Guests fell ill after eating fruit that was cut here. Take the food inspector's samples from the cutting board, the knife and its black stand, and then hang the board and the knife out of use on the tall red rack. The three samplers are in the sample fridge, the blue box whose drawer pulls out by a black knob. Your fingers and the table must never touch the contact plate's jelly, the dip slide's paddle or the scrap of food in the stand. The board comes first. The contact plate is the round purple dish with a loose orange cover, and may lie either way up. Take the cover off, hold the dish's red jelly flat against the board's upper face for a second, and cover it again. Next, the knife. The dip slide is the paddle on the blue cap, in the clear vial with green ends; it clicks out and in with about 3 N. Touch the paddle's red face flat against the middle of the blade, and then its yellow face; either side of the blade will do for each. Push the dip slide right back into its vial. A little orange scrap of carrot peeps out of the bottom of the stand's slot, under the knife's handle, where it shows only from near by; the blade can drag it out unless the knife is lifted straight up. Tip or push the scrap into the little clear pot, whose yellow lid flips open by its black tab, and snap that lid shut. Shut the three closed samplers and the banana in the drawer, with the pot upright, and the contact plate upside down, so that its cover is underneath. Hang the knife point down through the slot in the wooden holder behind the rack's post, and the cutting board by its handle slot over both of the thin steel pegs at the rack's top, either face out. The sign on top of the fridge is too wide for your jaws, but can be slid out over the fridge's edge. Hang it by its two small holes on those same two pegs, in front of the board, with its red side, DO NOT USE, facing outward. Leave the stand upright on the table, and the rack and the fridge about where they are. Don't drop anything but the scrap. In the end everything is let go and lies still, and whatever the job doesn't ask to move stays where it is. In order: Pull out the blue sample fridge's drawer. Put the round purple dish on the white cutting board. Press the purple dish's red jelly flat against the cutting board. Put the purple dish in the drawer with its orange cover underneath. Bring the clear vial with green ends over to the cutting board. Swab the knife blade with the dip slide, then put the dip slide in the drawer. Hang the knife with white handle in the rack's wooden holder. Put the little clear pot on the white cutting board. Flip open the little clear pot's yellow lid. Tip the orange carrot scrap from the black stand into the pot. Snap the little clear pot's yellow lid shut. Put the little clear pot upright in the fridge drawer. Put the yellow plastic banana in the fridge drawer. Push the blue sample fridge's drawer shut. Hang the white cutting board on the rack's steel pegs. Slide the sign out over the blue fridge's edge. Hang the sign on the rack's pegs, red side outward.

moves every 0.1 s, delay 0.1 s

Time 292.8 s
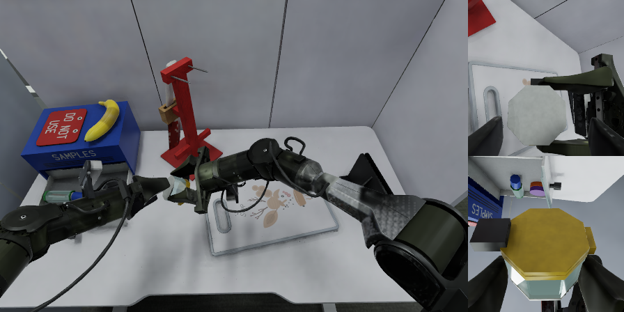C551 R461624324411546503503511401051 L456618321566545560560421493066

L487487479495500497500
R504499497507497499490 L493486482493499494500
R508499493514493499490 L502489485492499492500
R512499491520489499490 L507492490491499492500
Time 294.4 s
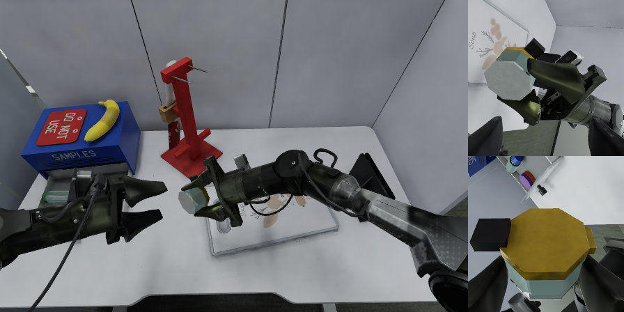C551 R473622315412548502540574446051 L464605307580540545530409528066

R513499487521487501490 L511492494488500493500
R513499486521487501490 L512492494487500493500
R513499487521487501490 L511491494487500493500
R513499487521487501490 L510493495487500493500
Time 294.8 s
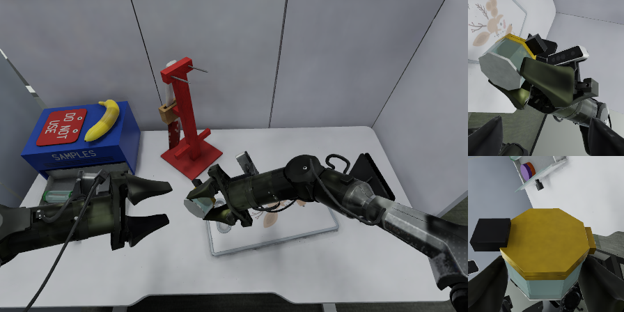C551 R477622311412548501546584471051 L468601304584538539523411538066

R513499487521487501490 L510493495486501494500
R513499487521487501490 L511493495486501494500
R513500487521487501490 L511493495485501494500
R513499487521487501490 L511494495485501494500
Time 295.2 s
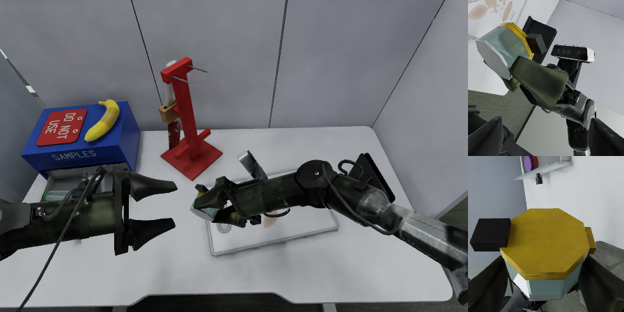C551 R481621308412548501548588498051 L472598301587537533517415550066

R513499486521488501490 L511495495485501495500
R513499486521488502490 L513496497486501495500
R513500486521488502490 L515497498486500496500
R511500488519489502490 L519502503490500497500
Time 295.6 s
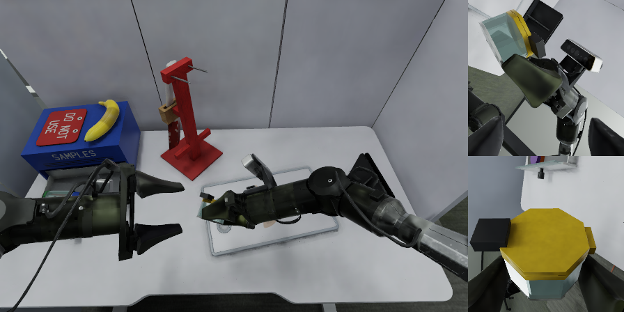C551 R485621305412547502546585525051 L476596298590536524515422561066

R509499489517490501490 L520506508494498498500
R508499491513492501490 L518508512497497500500
R506500492509493501490 L513508512498497500500
R507501491511493501490 L507507510498497500500
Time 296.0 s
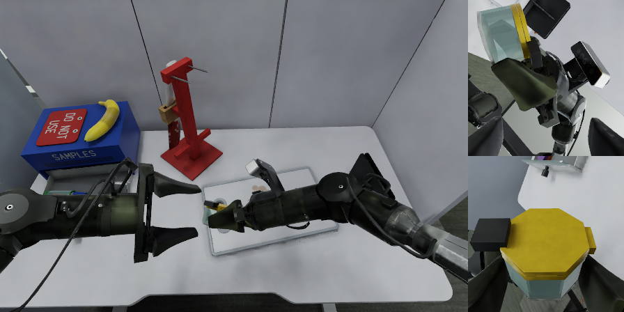C551 R487620303412547502543580541051 L482597298591536522514425564066

R508501490512492501490 L503505508
R508500490513492501490 L501504507
R507499491513492501490 L500504506
R507499491513492501490 L500504506
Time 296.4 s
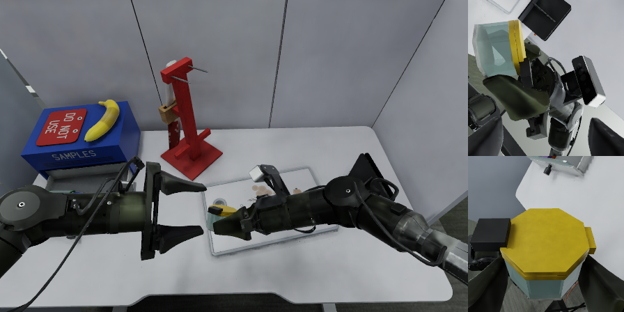C551 R490620301412547503540572557051 L483598299591536522513425565066

R508500490513492501490 L500504506
R507501491510494501490 L500504505
R504501493505496501490 L500503503
R502500495501497501490 L500502501
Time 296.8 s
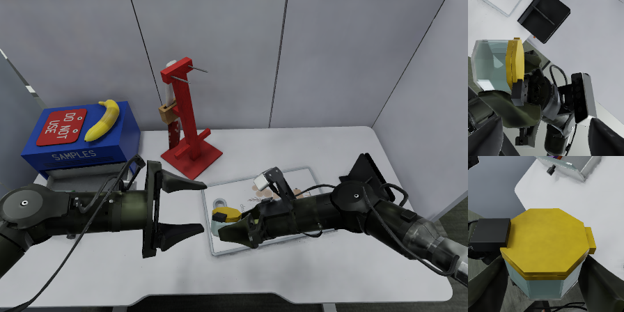C551 R491620299411546503536564568051 L483598301590536524513426566066

R501500497
R500500497
R500500497
R500500497
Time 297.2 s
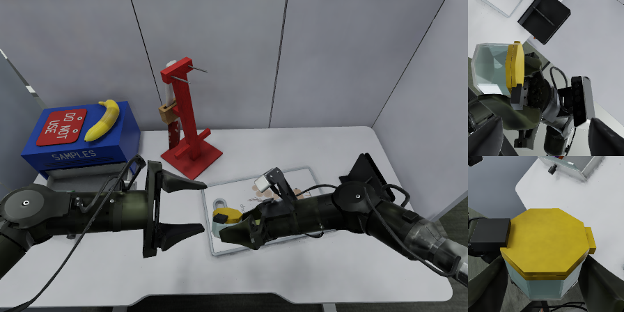C551 R492620299411546502535564568051 L483599301590536524513426566066

R500501498
hold
hold
hold
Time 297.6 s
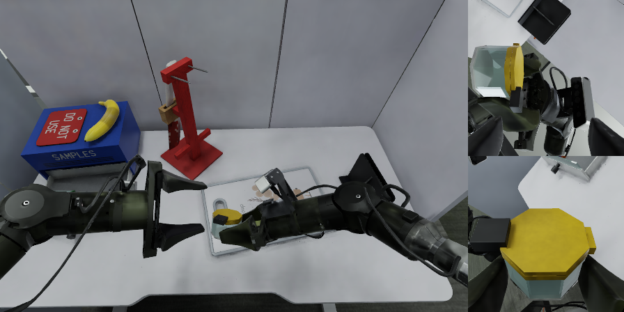C551 R492620298411545501534565568051 L483599301590537524513426566066

hold
L508505502501499499500
L516511504503499497500
L518511506503499497500
L516508507503499498500
L510498508
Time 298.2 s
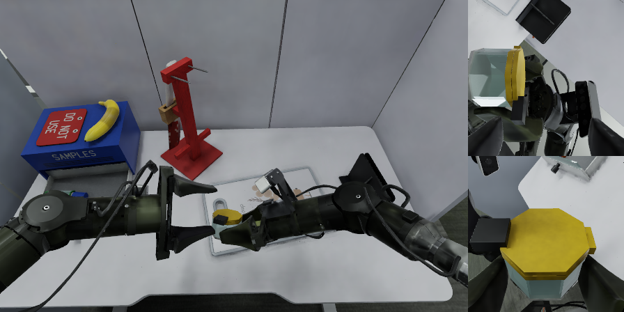C551 R492620298411545501534565568051 L488602302591534524510425566066

L505492510
L503486514
L503482518
L505481525
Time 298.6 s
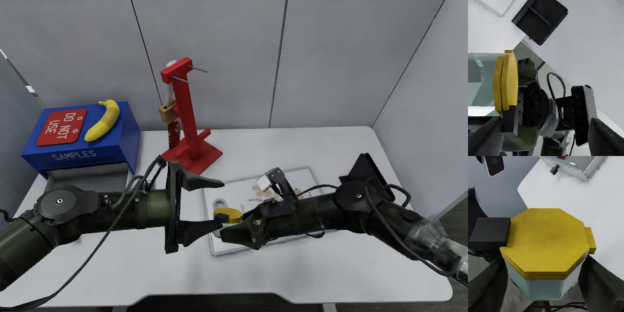C551 R492619300411545503535566567051 L490601305591535524511426566066

R499502497 L506479531503499499500
R499501497 L507486534503499499500
R500501498 L508493534
L509500530
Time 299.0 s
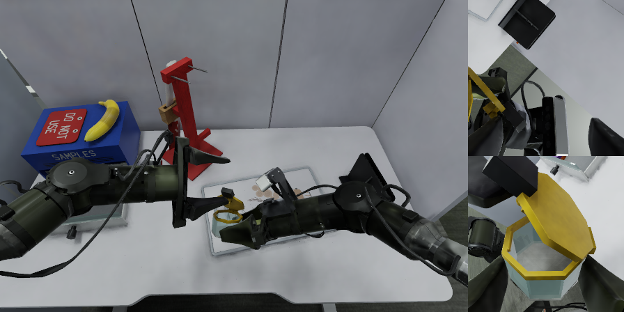C551 R492620299411545502534565567051 L493597316591534526509425566066

L508502525
L507503520
L504500513
L503500510
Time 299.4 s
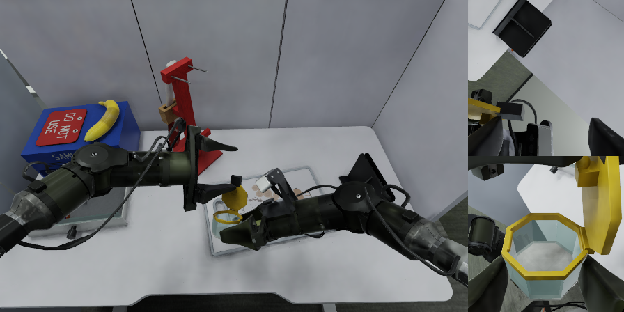C551 R492620299411545502535565568051 L496600322591534525509426566066

L502501509
L502501509
L502501509
L502501509
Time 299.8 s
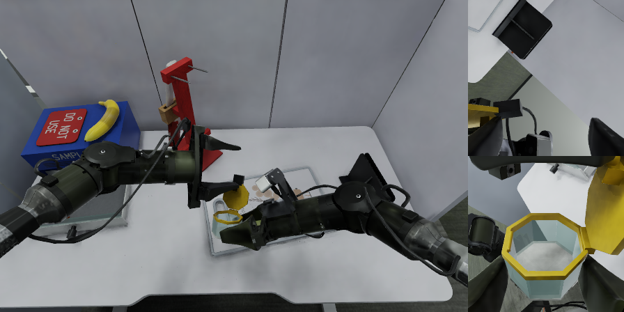C551 R492620299411545502535565568051 L497602324591534525510426566066

L501501509503500500500
L501501509503500500500
L500499507503500500500
L500497505503500500500
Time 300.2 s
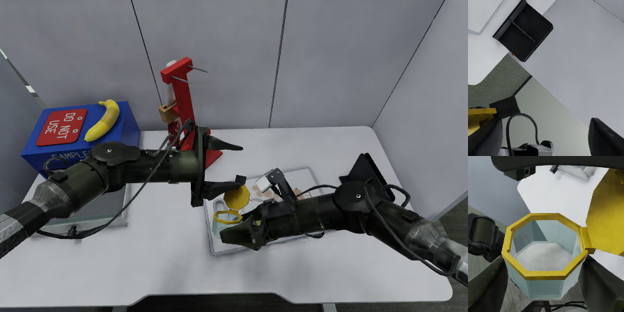C551 R492620299411545502535565568051 L498604326591534524510426566066

L499495504503500500500
L499494503503500500500
L498494503
L498495503
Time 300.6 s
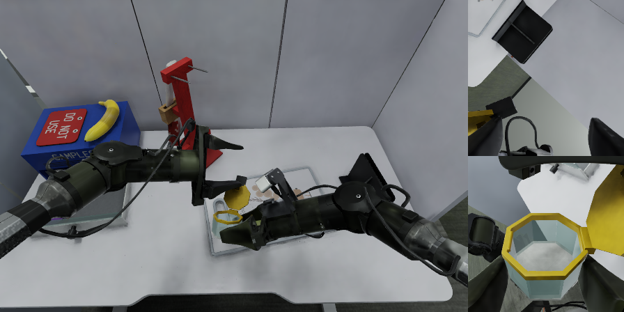C551 R492620299411545502535565568051 L498604327591534525510425566066

L499496502
L499498501
hold
hold
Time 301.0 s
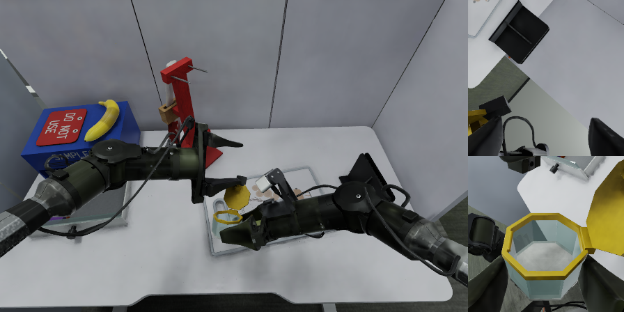C551 R492620299411545502535565568051 L498603327591533526510424564066

hold
hold
L487493495500499500500
L474487492
L464482487500498500500
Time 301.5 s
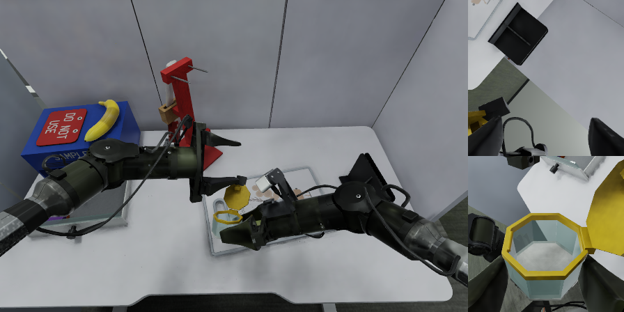C551 R492620299411545502535565567051 L496602328590533527509423564066

L475488487
L475501490501493502500
L470512494504486503500
L464519498506481505500
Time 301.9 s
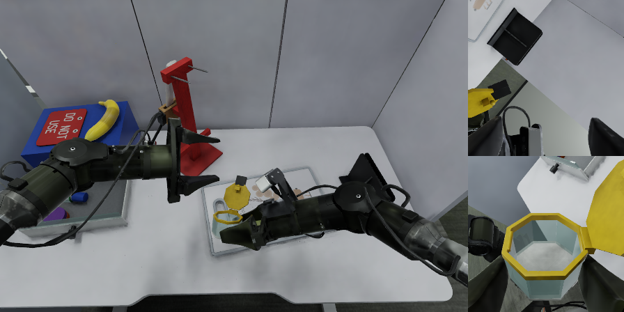C551 R492620299411545502535565567051 L487598325589533531507422563066

L461522503509477507500
L462522504509477507500
L461522504509477508500
R491510506502505497490 L463521504508480508500
